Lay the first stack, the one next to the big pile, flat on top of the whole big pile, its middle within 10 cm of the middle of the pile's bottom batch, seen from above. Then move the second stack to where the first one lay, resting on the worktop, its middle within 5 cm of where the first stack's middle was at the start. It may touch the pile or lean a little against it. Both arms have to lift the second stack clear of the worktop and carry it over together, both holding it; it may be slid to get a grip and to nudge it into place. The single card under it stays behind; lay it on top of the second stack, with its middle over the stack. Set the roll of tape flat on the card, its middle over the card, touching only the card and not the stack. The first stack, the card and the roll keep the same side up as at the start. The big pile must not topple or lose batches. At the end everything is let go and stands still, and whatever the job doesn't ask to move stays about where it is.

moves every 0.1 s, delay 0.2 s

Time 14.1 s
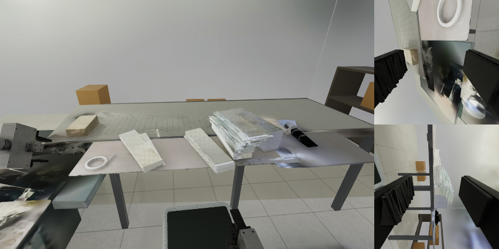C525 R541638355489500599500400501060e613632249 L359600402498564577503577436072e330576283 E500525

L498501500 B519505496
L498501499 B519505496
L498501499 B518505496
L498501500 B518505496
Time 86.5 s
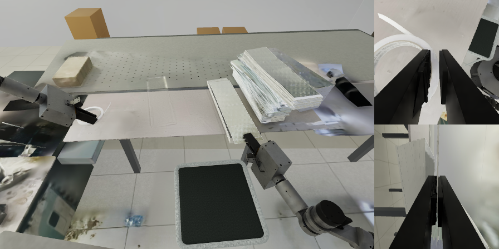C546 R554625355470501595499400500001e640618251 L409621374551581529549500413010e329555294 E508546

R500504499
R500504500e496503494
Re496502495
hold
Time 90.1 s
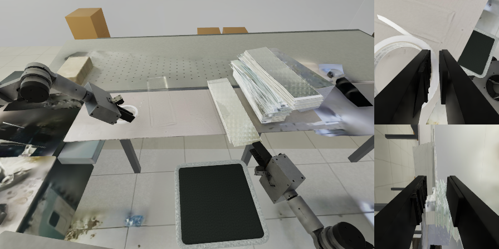C546 R559626344470501595499400501026e644617236 L448618373550581531553500415010e349573316 E508546

R510498496 L512499500
R511497497 L515498500500499500491
R511496497 L515499500
R511497496 L516499500
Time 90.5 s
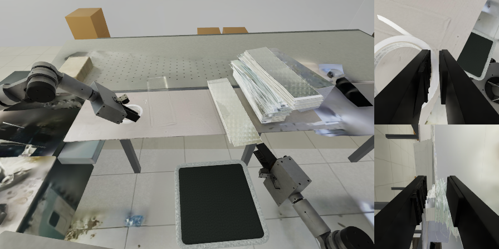C546 R563625342470501595499400500026e646616232 L452617373549581531554500416010e353575319 E508546

R511497496 L515499500
R511497496e505495489 L515498500500499500491e515510506
R511497497e504496488 L515498499e515511506
R508499498 L511499499
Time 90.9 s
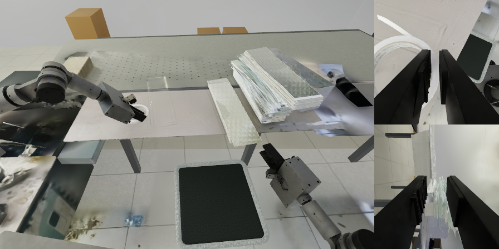C546 R567624340469501595499400501026e649613230 L458617373548581532555500416010e358577323 E508546

R508498498 L510499500
R510496498 L513499500
R512496498 L515498500501499499491
R512496498 L515499500
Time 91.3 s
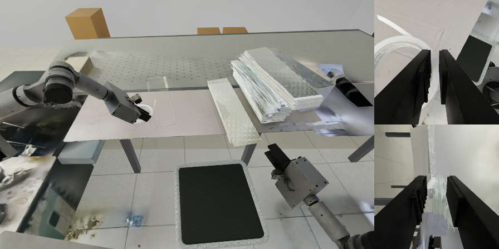C546 R571623340470501595499400501026e652611227 L463617373549581532555500416010e364580325 E508546

R511497498e504495490 L514500499
R511497498e503495489 L515499499
R513497498 L515498500500499500491e518507506
R512496498 L515498500e519508506
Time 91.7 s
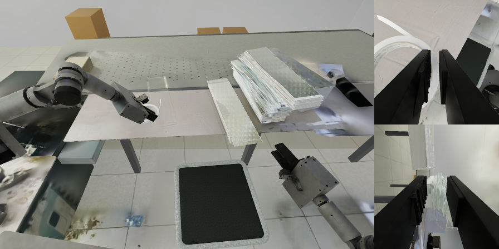C546 R576622339470501595499400501026e655608225 L469616373549581533556500417010e369581328 E508546

R508498499 L511499499
R505499499 L510499500
R504498499e498500492 L513499500
R504498499e497500491 L515499500
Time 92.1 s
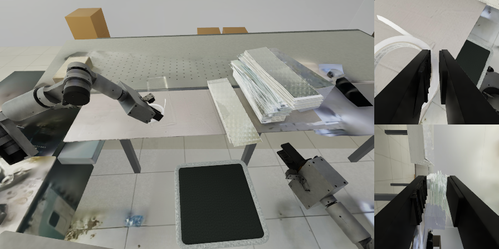C546 R579621338470501595499400501026e657606222 L474616373549581533557500418010e375583330 E508546

R505499499 L515499500500499500491
R505499499 L515499499
R505498499 L515498499
R505498500 L514498500
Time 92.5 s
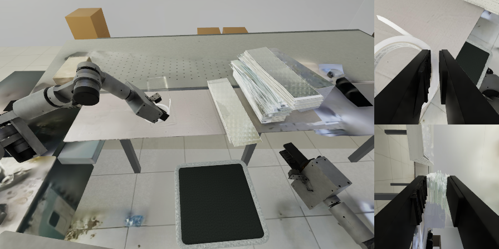C546 R581620338470501595499400501026e657605220 L480616373548581534557500418010e380584332 E508546

R505498500e498499494 L515499500e518505502
R503499499e496501492 L510499500500499500491e514506501
L511499499
L513499500
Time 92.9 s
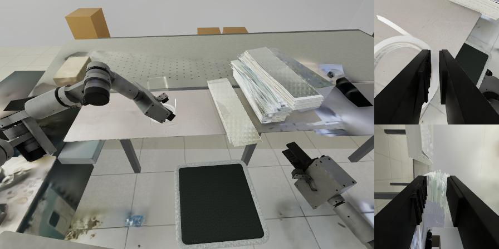C546 R583619338470501595499400501026e658604219 L486616372548581534558500418010e386584333 E508546

L514499500
L514499499
L515499499500499500491
Re494503495 L515499500
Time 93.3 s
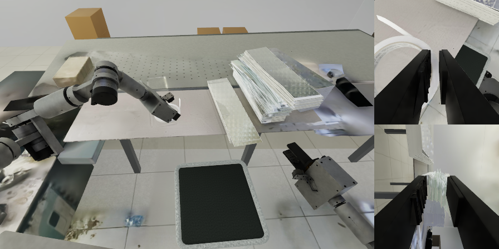C546 R583619338470501595499400501026e657604218 L491615373548581534558500419010e392585334 E508546

Re493504494 L515499500
L515499500
L510499499500499500491
L510499499
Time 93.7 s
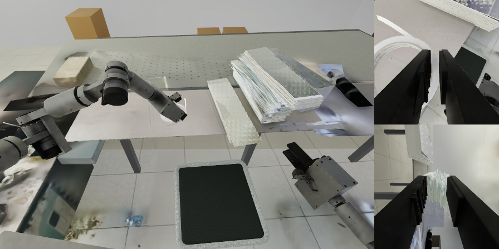C546 R583619337469501595499400500026e656604216 L497615373547581535559500419010e398584335 E508546

L513500500
L514499500
Re494503495 L514499500
Re493503494 L514499500500499500491e516502499
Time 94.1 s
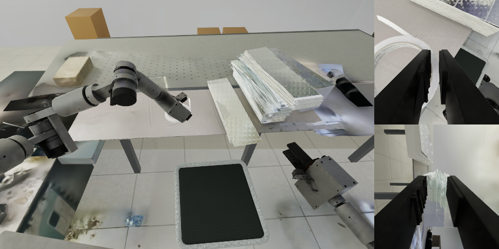C546 R583619337469501595499400500026e656605216 L501615373547581535560500420010e403584336 E508546

L515499499e517502498
L515500499
L514500499500499500491
L510499499
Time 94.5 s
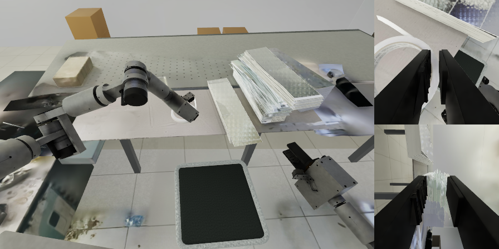C546 R583619337469501595499400500026e654605214 L507615373547581535561500420010e409584336 E508546

L510499499
Re494503496 L513499500
Re493503495 L515499500
L515499500500499500491
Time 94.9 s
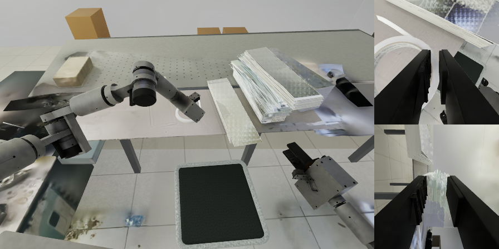C546 R582619337469501595499400500026e654605214 L512615372546581536561500421010e413583336 E508546

L514499500
L514500499
L515500499
L515499499501499500491
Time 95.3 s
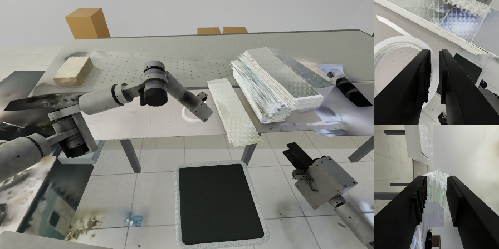C546 R583619337469501595499400500026e653606213 L518615372546581536562500422010e419582336 E508546

Re494503496 L509499500
Re494503495 L510500499
L513500500
L514499500
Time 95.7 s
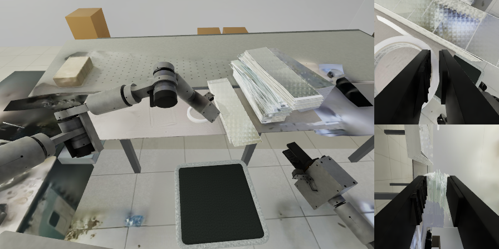C546 R583619337469501595499400500026e652606212 L523615372545581537563500422010e424581335 E508546

L514499499500499500491
L514499499
L515499499
L515499500
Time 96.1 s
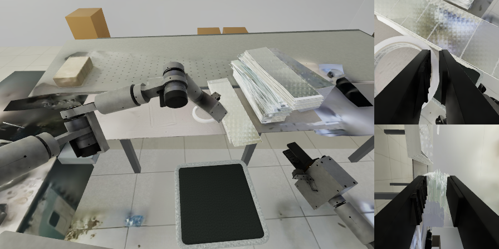C546 R583619337469501595499400500026e651606211 L529615372545581537564500423010e429579334 E508546

Re494503496 L515499500500499500491
Re493503495 L510499499
L510499499
L512500500
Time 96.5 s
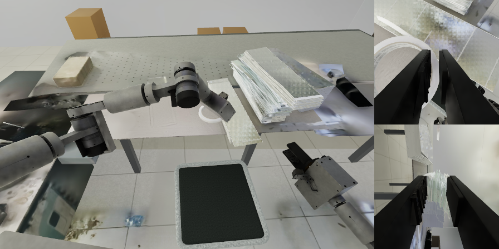C546 R583619337469500595499400500026e650606211 L535615372545581538564500423010e435577333 E508546

L514500499
L515500499
L515500499500499500491
L514500499
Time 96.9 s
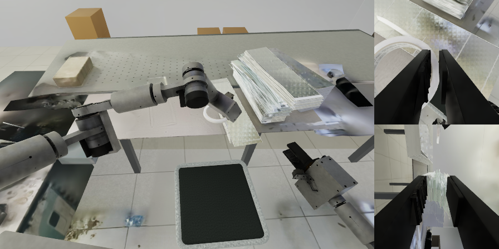C546 R583619337469500595499400500026e650607210 L540615372545581538565500424010e439575331 E508546

Re494503496 L514499499
Re493503495 L509499499
L508501500e505490501
L512502500e508488499
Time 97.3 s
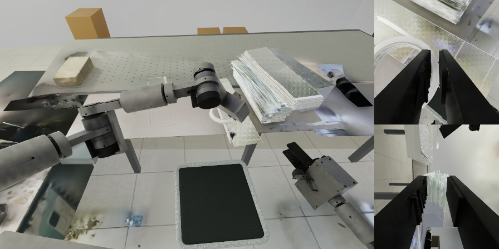C546 R583619337469500595499400500026e649607209 L545615372544581538565500424010e445573330 E508546

L514501500
L512501500
L512501499
L510501499
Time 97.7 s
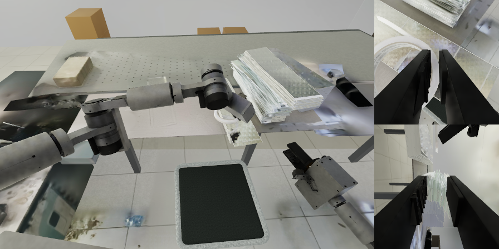C546 R583619337469500595499400500026e648607208 L550616372544581538565500424010e448570328 E508546

Re494502497 L507500499
Re494502496 L506501500e503490501
L507502500e504488500
L506501501
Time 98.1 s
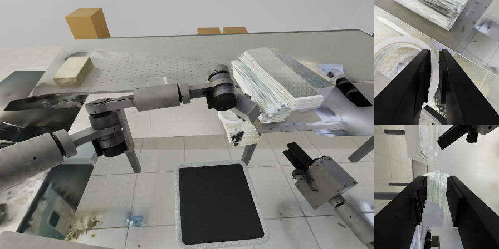C546 R583619337469500595499400500026e647607208 L554617371545581537565500424010e452568326 E508546

L506502500
L506502499
L505501499
L505501500
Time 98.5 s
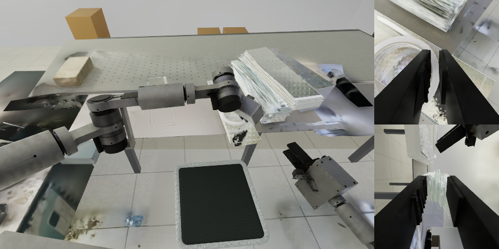C546 R583619337469500595499400500026e647608207 L556618372544581538565500424010e454565326 E508546

Re494502497 L504501500e503491500
Re494502496 L503501500e501490502
L501500502
L501502500
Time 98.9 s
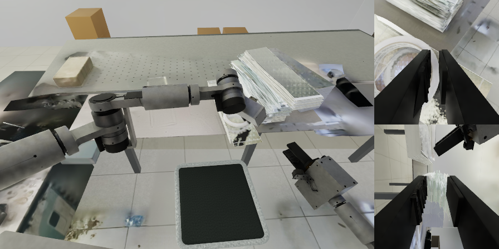C546 R583619337469500595499400500026e646608207 L558619371544581538565500424010e456563325 E508546

L501504500
L502504500
L502503500
L502503500e501494501
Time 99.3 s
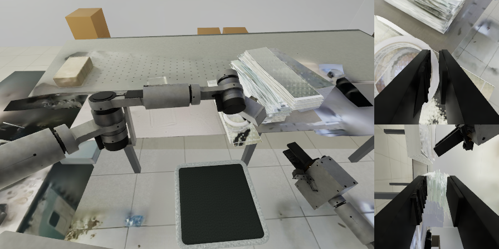C546 R583619337469500595499400500026e645608206 L559619372544581538565500424010e456562324 E508546

L501502500e500492502
Re494502497 L500501501
Re493502496 L500503500
L500503499
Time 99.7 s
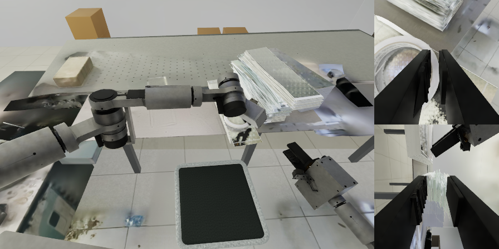C546 R583619337469500595498400500026e645608206 L559621372544581538565500424010e457561324 E508546

hold
hold
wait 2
Re495502497 L500500500500499500524
Re495502498 L500500501500499500524
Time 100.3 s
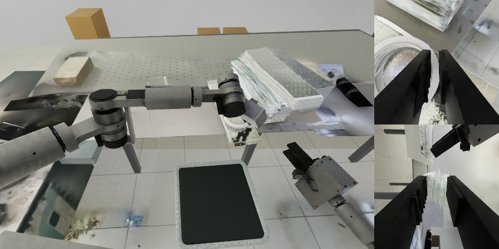C546 R583619337469500595499400500026e643608205 L559622372544581538565500424010e457561324 E508546

L500499501500500500511
hold
hold
hold
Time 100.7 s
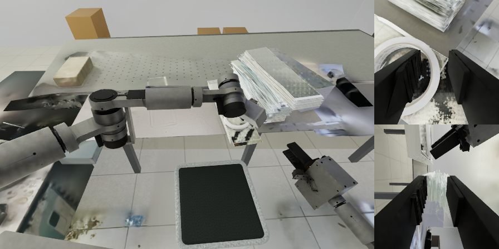C546 R583619337469500595498400500026e642609204 L559622372544581539566500425032e457561324 E508546

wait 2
L499495499
L499490498
L497487498
L495486498e491488510
L493487499e490487511
L493487500
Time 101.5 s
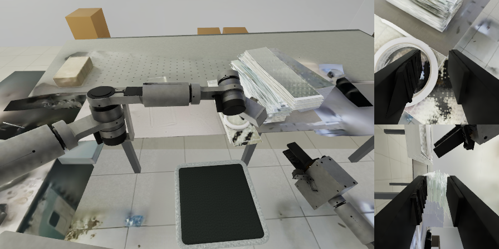C546 R583619337469500595499400500026e642609205 L558618370544581538565500424032e455559326 E508546

L496491500
L494493499
L490493498
L488492499
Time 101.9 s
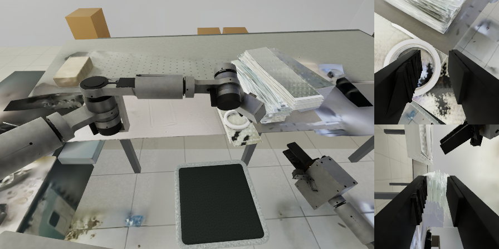C546 R583619337469500595499400500026e642609204 L555613370544581538565500424032e451556330 E508546

L488493499
L488493499
L489492499
L492495500
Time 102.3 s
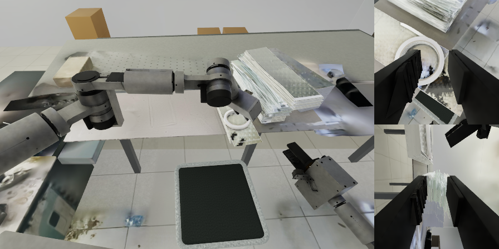C546 R583619337469500595499400500026e643609205 L550610369544581538565500424032e446555333 E508546

L492496500
L490496499
L490495499
L491496499
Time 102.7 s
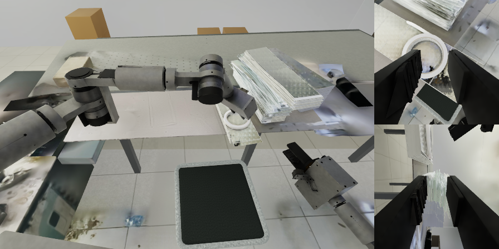C546 R583619337469500595499400500026e643609205 L546608369544581538565500424032e442554336 E508546

L492497500
L493497500
L494497500
L494497499
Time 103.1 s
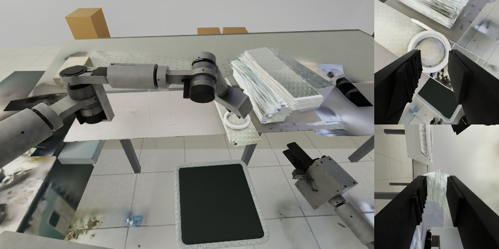C546 R583619337469500595499400500026e643609205 L543607368544581538565500424032e439554337 E508546

L494498499
L495498500
L496498500
L496498500
